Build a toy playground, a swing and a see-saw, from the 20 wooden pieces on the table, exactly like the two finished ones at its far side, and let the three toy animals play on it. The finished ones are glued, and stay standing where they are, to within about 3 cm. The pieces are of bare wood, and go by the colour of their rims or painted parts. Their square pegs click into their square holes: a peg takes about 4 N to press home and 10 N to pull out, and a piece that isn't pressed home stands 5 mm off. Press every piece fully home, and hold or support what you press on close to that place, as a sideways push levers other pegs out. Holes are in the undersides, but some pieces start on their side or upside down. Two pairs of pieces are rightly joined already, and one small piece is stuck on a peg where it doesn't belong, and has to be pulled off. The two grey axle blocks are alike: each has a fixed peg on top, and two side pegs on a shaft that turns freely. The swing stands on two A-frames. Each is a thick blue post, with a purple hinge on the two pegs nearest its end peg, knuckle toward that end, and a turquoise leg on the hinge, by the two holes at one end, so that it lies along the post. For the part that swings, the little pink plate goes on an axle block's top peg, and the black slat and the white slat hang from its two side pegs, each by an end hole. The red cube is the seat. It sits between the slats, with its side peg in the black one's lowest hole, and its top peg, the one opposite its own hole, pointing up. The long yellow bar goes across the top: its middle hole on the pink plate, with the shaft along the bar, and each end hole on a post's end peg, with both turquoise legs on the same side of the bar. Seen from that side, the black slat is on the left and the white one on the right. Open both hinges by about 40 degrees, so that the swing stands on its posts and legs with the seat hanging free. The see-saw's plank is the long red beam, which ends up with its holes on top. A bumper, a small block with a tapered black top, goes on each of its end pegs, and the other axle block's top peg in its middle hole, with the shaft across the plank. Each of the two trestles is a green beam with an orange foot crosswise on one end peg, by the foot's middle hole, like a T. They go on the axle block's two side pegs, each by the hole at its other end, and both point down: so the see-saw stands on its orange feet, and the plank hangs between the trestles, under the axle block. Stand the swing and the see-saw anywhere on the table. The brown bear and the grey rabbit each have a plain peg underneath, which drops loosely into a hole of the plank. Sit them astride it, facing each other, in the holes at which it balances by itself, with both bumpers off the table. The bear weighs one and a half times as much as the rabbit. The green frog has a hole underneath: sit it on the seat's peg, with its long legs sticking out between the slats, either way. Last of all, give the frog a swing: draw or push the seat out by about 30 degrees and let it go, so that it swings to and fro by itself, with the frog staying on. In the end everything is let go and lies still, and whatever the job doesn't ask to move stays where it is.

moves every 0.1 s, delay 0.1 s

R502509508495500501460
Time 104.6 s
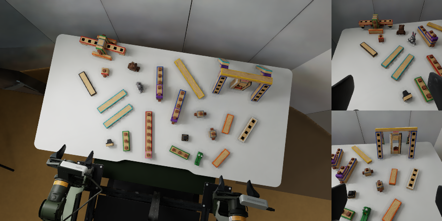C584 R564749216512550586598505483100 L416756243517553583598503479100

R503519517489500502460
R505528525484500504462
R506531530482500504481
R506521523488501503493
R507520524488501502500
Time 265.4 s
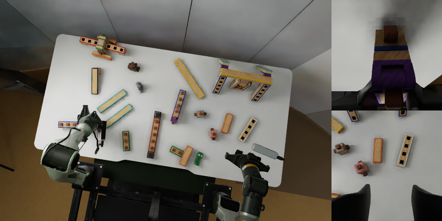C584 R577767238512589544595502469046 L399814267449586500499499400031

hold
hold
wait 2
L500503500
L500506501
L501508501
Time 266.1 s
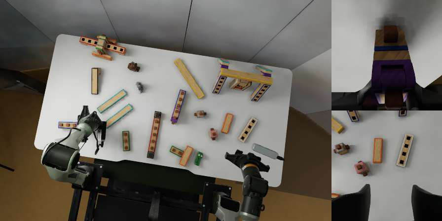C584 R577767238512589544595502469046 L399815267449586500499499400031

L501506501
L500504501
hold
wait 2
L500501500501500499519
L500501500501500499519
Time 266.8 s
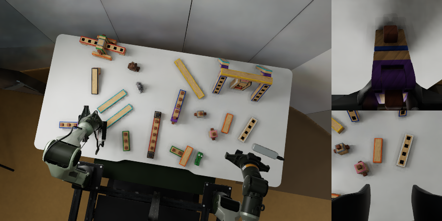C584 R577767238512589544595502469046 L399817267449586500499499400032

L500501500500500499516
hold
hold
hold
hold
hold
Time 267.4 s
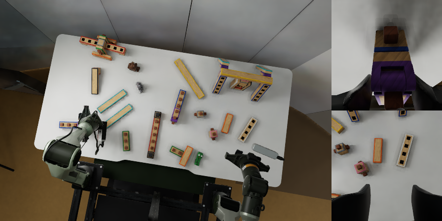C584 R577767238512589544595502469046 L399817267449586501498500400049

hold
L506489501501499500500
L512478501
L518468501505495497500
L521463501509492493500
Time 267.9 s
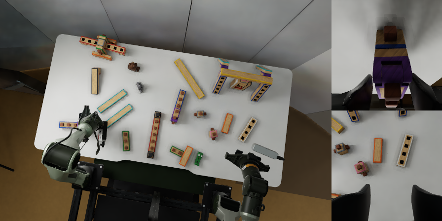C584 R577767238512589544595502469046 L402812268451587501500501400049

L523468503511488489500
L524474506511486488500
L527481512509485487500
L530485516508484486500
L534489521506483485500
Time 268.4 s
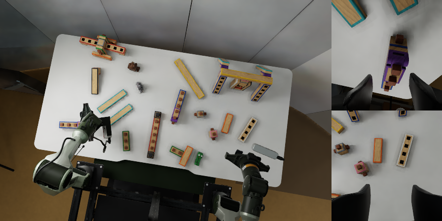C584 R577767238512589544595502469046 L410803270463593505516512402049

L536492524504481485500
L525496517502486489500
L524501518500487491500
L526504521499487491500
L527505524499487491500
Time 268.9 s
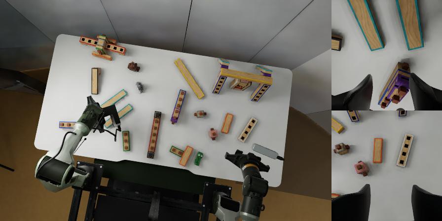C584 R577767238512589544595502469046 L423802280480598504538511408049

L527506527499487491500
L527508529498488491500
L527509530498488491500
L527511531499489492500
L524511530499491493500
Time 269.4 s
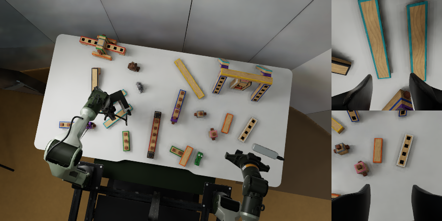C584 R577767238512589544595502469046 L433806291491600500550505414049

L521510527500492494500
L517507522500493495500
L512508517500495497500
L509508514500496498500
L507508511500496498500
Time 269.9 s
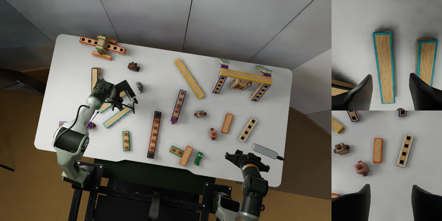C584 R577767238512589544595502469046 L440810300497600499557501418049

L506507510500497498500
L506505510501497498500
L505504509501497499500
L505504509
L506504510501498498500
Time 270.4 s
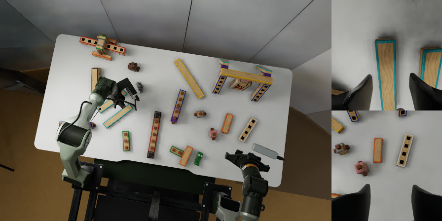C584 R577767238512589544595502469046 L442814302498600498559499419049

L505503508
L504501506
L503499506
L503498506
L503498506
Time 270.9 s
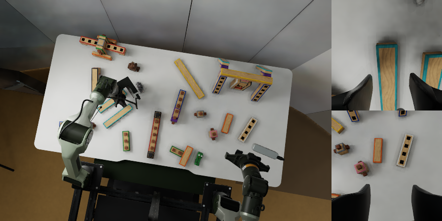C584 R577767238512589544595502469046 L442816303499600497560498420049

L502498504
L501499502
hold
hold
hold
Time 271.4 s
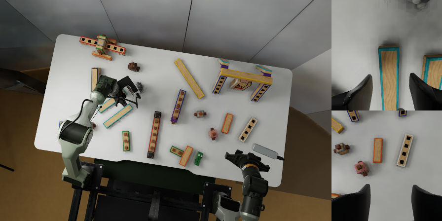C584 R577767238512589544595502469046 L443815304500600498560499420049

hold
L501506500
L501511500
L501514499
L501512498
L500511496
L500511495
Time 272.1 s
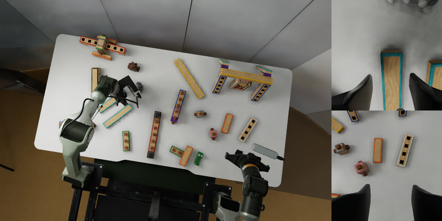C584 R577767238512589544595502469046 L443818306500600500560500420049

L500513495
L500513495
L499513495
L499510494
L499507494
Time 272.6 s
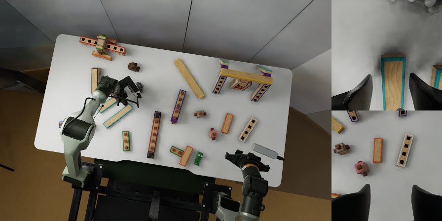C584 R577767238512589544595502469046 L444821306500600500560500420049

L500505494
L500504494
L500504494
L499504494
L499503495
L499502497
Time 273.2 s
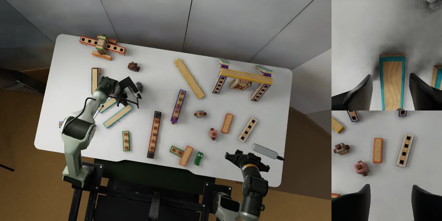C584 R577767238512589544595502469046 L443823305500600499560499420049

hold
hold
hold
L501500500500500500460
L500500500500500500460
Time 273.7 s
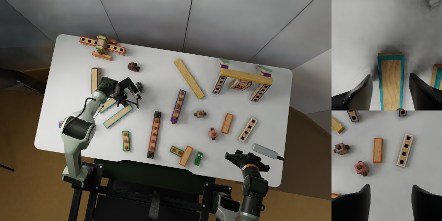C584 R577767238512589544595502469046 L443823304500600499560499420035

L500500500500500500466
L500500500500500500470
L500500500500500500470
L500500500500500500470
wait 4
L498489499501501500490
L496478499
L482467492501507500490
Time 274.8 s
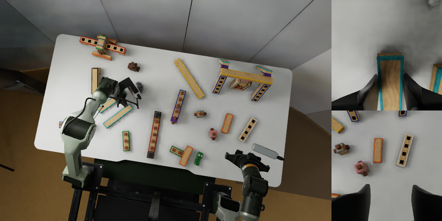C584 R577767238512589544595502469046 L443822304500600499560499420031

L469460486501512501490
L461465478500515501490
L460472475499515501490
L464478476499514501490
L466480475499514501490
